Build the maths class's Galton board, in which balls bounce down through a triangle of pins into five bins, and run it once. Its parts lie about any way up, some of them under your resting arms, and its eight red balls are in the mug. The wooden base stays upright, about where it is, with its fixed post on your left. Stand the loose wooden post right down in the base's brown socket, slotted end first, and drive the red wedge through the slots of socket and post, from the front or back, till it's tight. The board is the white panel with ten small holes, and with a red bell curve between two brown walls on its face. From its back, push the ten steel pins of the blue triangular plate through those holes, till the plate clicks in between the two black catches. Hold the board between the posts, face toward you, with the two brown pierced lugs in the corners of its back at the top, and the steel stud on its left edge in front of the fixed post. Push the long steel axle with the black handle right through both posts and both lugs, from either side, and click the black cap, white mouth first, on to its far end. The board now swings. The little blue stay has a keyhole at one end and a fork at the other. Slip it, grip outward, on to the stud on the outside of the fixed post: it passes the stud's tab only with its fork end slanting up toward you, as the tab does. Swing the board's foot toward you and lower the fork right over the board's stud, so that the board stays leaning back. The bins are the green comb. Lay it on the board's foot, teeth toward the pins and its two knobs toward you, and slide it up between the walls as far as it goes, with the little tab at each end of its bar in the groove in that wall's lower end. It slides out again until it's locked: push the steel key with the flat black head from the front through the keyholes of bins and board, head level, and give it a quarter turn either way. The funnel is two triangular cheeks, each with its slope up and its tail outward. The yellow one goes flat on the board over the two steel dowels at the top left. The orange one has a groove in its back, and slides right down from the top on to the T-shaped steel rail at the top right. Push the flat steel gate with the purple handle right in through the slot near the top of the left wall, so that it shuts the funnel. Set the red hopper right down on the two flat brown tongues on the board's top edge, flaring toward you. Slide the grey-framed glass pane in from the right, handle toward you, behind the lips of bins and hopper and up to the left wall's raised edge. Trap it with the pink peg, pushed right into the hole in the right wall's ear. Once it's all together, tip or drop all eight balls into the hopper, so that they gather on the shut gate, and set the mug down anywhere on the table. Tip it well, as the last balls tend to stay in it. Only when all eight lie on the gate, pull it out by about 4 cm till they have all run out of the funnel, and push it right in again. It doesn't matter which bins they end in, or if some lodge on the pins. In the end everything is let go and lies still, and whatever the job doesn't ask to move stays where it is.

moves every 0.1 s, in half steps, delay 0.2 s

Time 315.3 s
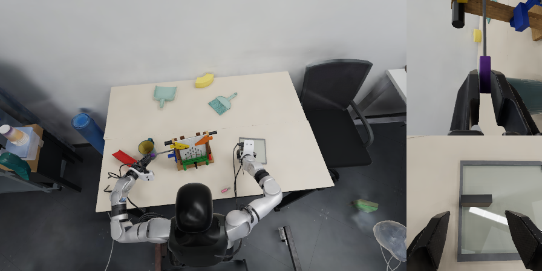C561 R552770372504571570600501492062e564714302 L436735352550518585506597475012e416734269

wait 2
R502510513499500498495 L507498501
R504520522499500498495 L512498503500502500490
R509520523 L512498503
R509514520 L510500502
R507512519e487526506 L507500501
